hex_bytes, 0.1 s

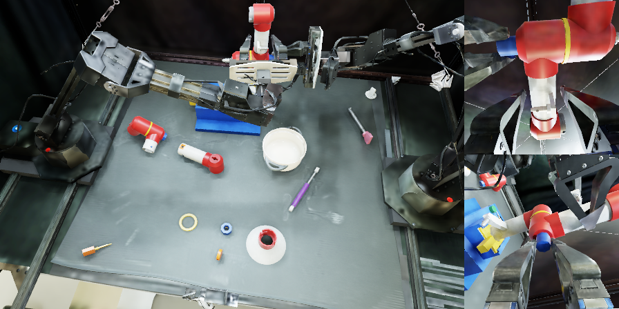R 103 570 657, -100 0 -1, 0 -94 33, 19. L 62 506 649, -1 -1 100, -100 -1 -1, 47. Camera 777, -1 84 54, 100 2 0

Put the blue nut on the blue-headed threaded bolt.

800800800800800800FFF7FE7FE7838008008003D7
